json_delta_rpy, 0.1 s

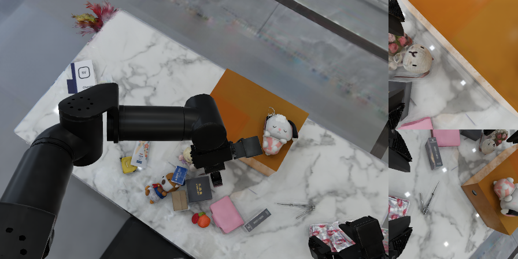R 374 -222 200, 28 41 -87, 82 -58 -1, 68. L 385 129 80, 12 3 -99, -67 -73 -10, 78. Camera 185 57 1122, 24 16 -96, 55 -83 0

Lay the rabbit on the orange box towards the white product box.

{"left": {"position": {"x": 2.2, "y": 2.7, "z": -8.9}, "grip": 0.94}}
